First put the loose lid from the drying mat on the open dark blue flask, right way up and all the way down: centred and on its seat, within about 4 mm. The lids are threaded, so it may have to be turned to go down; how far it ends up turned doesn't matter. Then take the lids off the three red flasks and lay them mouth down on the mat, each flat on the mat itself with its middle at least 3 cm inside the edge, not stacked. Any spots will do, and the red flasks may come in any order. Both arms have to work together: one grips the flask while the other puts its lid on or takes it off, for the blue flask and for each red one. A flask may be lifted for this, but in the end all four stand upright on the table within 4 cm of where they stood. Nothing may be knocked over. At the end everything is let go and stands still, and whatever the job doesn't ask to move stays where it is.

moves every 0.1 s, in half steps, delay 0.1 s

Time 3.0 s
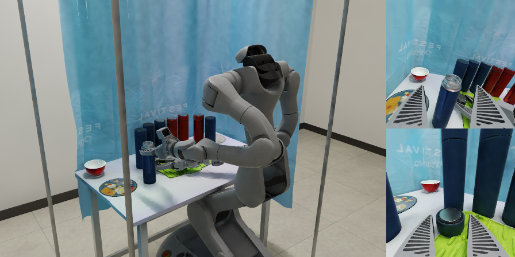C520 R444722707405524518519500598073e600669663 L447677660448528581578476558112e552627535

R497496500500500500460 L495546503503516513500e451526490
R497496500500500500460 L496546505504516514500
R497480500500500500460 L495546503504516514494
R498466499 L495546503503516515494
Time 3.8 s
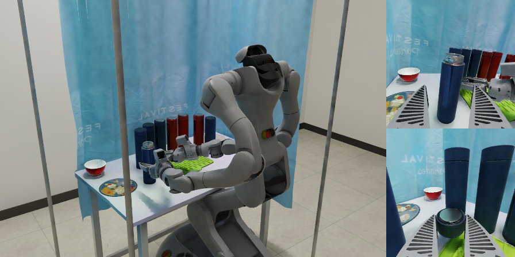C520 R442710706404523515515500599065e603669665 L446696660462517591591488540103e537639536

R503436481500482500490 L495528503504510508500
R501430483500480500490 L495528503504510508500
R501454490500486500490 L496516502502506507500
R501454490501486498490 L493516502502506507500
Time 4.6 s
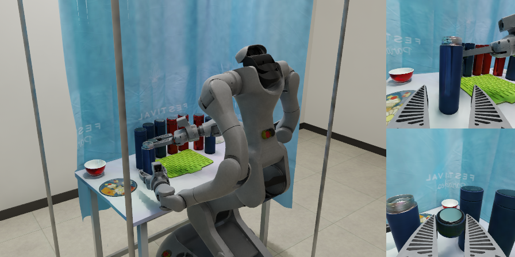C520 R442687699403524491491500600065e606669677 L446707660471511595596496529103e526648541

R499462492500488500490 L497514503503506505493
R498462493502490501490 L496512502502504504500
R500470494500492500490 L496508502502504504500
R501476496500494500490 L497506503
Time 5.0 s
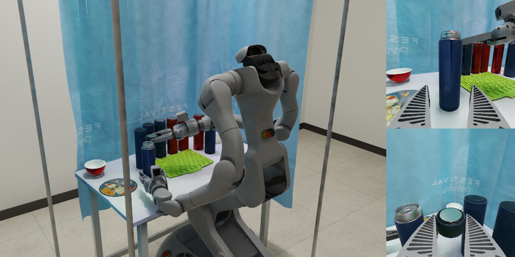C520 R442680697404524484484500599065e604668682 L446710660475509596597498526095e523651544

R501480496500494500490 L496502502
R501484496 L499502502503502503500
R500486497500496500490 L499502502
R501486496 L497502503
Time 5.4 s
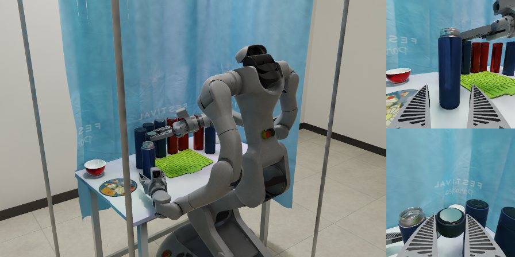C520 R442677696405524481480500598065e603667684 L445711660476508597597499525095e521652545

R500486497500496500490 L499500504502502501500
R501486496 L500502503
R500490500
R501494498
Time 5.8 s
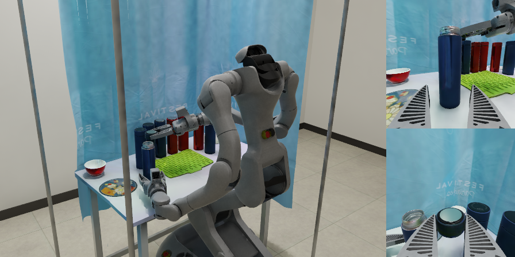C520 R442675696405524479478500598065e602667686 L445712661476507597597500524095e520653546

L499496502
L499496502
hold
hold
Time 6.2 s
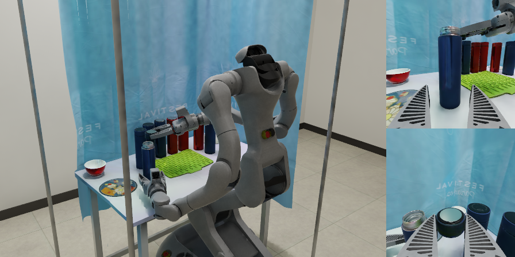C520 R442674696405524479478500598065e602667686 L445712661476507597597500524095e519653546

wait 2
R499494492500492500490 L497500513
R499488483500488500490 L494500526
R496478473502480501490 L488502542
R498472456500472500490 L486502554
R495472454502470501490 L489500548499500502486
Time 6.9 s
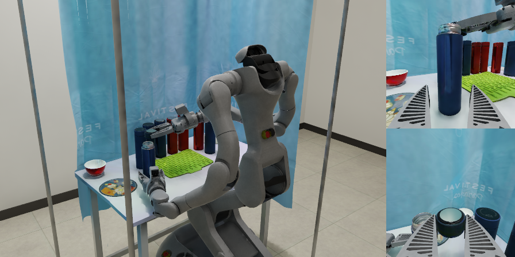C520 R442671690408524467467501594065e599666691 L444712667477507597597500523095e518655548

R493478452503470500490 L489500538499500502486
R493488455502472501490 L493500520500500500460
R492492462502476501490 L496500507500500500460
R494496466500480500490 L499504502498500499460
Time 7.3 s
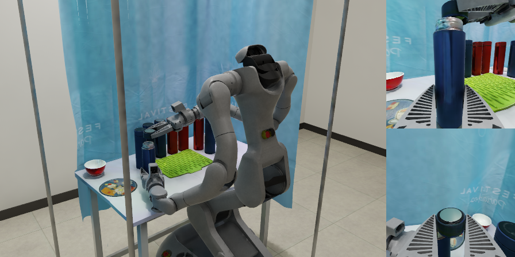C520 R442668680418524449447500585065e593663698 L442711673477507597597501523064e516657551

R494494482499490502490 L500504500498500499460
R494496485500492503490 L500504500500500500460
R497500479500490500490
R497500482500490500490
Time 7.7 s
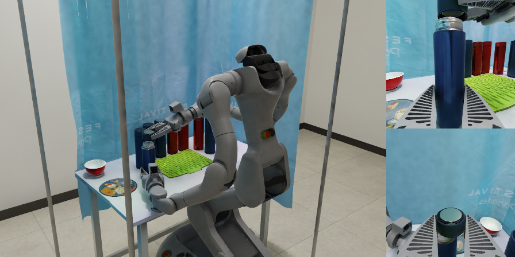C520 R441668675422524442440501580065e589661701 L442711673477506597597501523064e516657551

R497498485502492501490
R496498486502494501490
R496500486500494500490
R497502487500494500490
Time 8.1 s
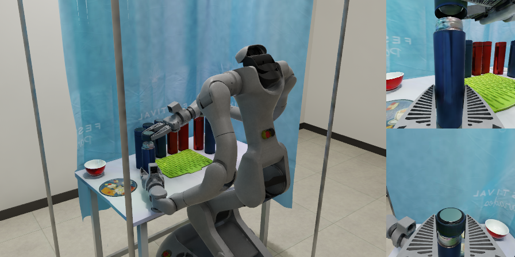C520 R441668672426524438436501577065e586660702 L442711673477506597597501523064e516657551

R496500489502494501490
R498500490
R497500495
R497502497
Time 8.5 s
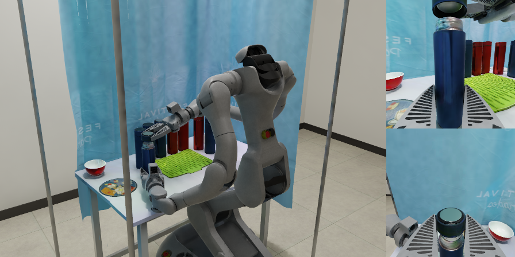C520 R441668670428524435433501575065e584660702 L442711673477506597597501523064e516657551

hold
hold
R498504499
hold
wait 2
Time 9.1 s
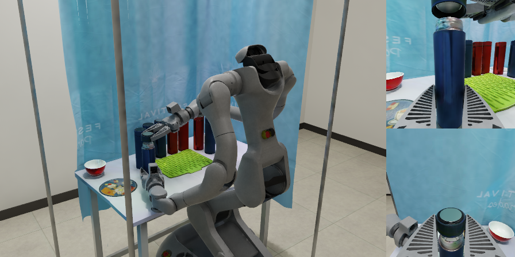C520 R441668670428524435433500574065e584660702 L442711673477506597597501523064e516657551

R500504503
R500508506
R502522504
R502530501
R501530498
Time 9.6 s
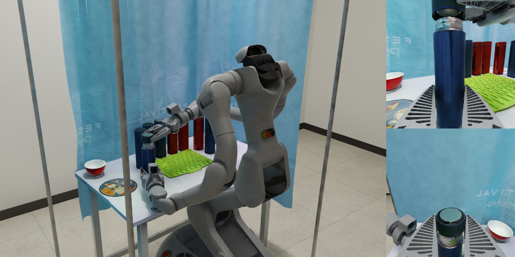C520 R441670671428524435433499574065e584660702 L442711673477506597597501523064e516657551

R502520501
R502514501
R502516501
R502518501
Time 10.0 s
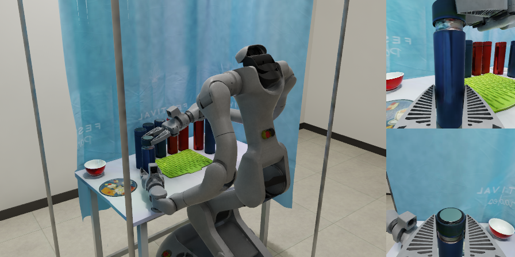C520 R441674671428524435433500574065e585660701 L442711673477506597597501523064e516657551

R502516501
R502516501
R502516501
R502516501
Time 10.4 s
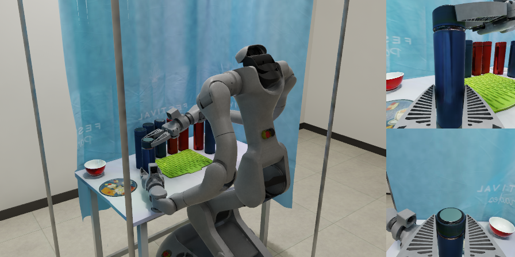C520 R441676671428524435433500574065e585661700 L442711673477506597597501523064e516657551

R502512501
R502506501
R502506501
R502506501
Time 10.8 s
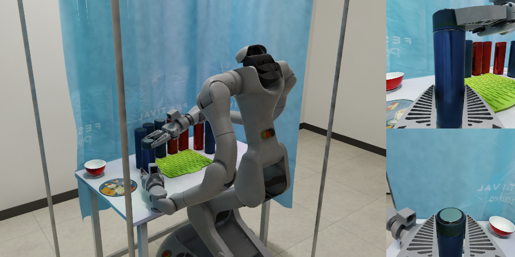C520 R441677671428524435433500574065e585661700 L442711673477506597597501523064e516657551

R502506501
R502506501
R502504501
R500504500
R500508500498508499490 L500502500498496499490
R499512502498516499490 L500502500498492499490
R503512500498528499490 L503504497500486500490
R503512500500538497490 L504504498500482500490
R506512500500540497490 L506502500498480499490
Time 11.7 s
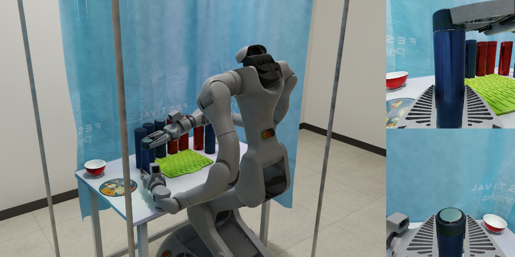C520 R440677671419523447445500584065e592664694 L441711673470506595595501530064e520657552

R507512501500540497490 L506502500498478499490
R507512501500540497490 L507504498500480500490
R506512500498540496490 L505502497500480500490
R504512498497532497490 L505502497498484499490
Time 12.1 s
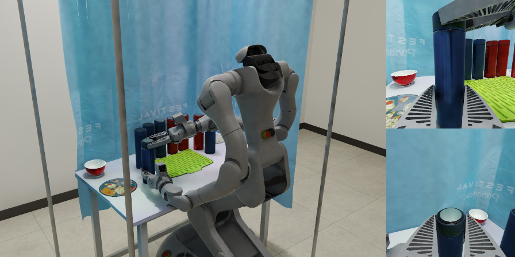C520 R440677672406523476475499597065e603668678 L441711673454506589589501546064e530657554

R504512498497524497490 L505504497500490497490
R503512500500514497490 L504504498
R504512501 L504502498
R504512501 L504502498
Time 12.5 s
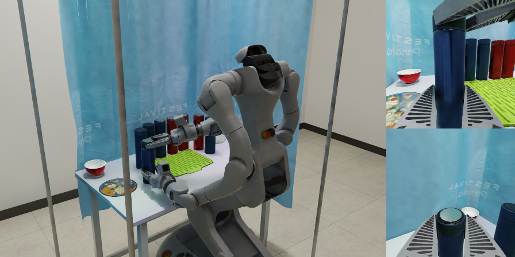C520 R440677671404522486485500599065e605669669 L441711673451506587587500549064e534657556

R504512501 L504504498
R503512503
R503512503
R503512503
R503512503
R503508503500500497518 L503502500500500500523
R503504503500500497518 L503502500500500500523
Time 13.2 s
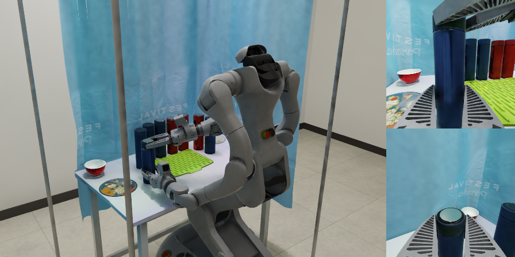C520 R440677671404522486485500599065e605669669 L441711673451507587587500549065e534656556

R503504503500500497516 L503502500500500500521
R500494500 L500498500499500502505
R503480500 L504498493e493494486
R507466501 L503498487500498500500e494492482
